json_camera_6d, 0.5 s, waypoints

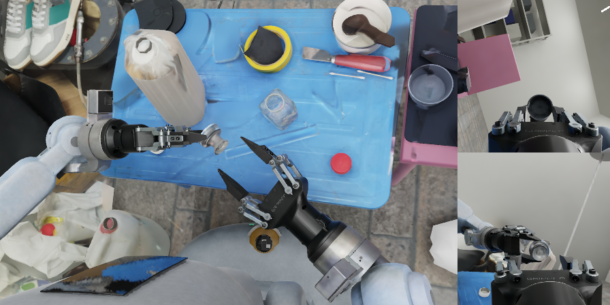R 7 7 659, -70 -64 32, 53 -77 -36, 63. L -34 -25 679, 88 -1 -48, -47 8 -88, 40. Camera 1333, -26 -19 -95
{"right": {"position": [0.007, 0.007, 0.659], "rotation": [-0.474, 0.089, -0.876, 0.529, -0.766, -0.365], "gripper": 0.063}, "left": {"position": [-0.034, -0.025, 0.679], "rotation": [-0.045, -0.996, -0.071, -0.474, 0.084, -0.877], "gripper": 0.040}}

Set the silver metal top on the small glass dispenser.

{"right": {"position": [-0.023, -0.020, 0.675], "rotation": [-0.474, 0.091, -0.876, 0.528, -0.767, -0.365], "gripper": 0.062}, "left": {"position": [-0.034, -0.026, 0.678], "rotation": [-0.045, -0.996, -0.072, -0.473, 0.085, -0.877], "gripper": 0.026}}
